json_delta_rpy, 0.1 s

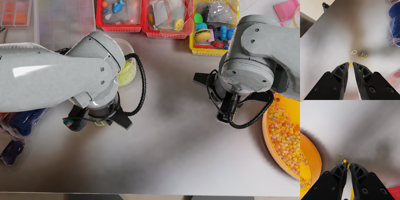R 327 -164 55, 0 0 -100, 41 91 0, 8. L 318 91 55, 0 0 -100, 74 68 0, 9. Camera 102 19 827, 29 -3 -96, -9 -100 0

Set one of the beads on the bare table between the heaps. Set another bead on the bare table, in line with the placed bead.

{"right": {"position": {"x": -4.2, "y": 8.7, "z": -1.1}, "rotation": {"roll": 0.1, "pitch": 0.5, "yaw": 3.8}, "grip": 0.00}, "left": {"position": {"x": -2.0, "y": -4.0, "z": -0.2}, "rotation": {"roll": 0.0, "pitch": 0.0, "yaw": -3.7}, "grip": 0.00}}
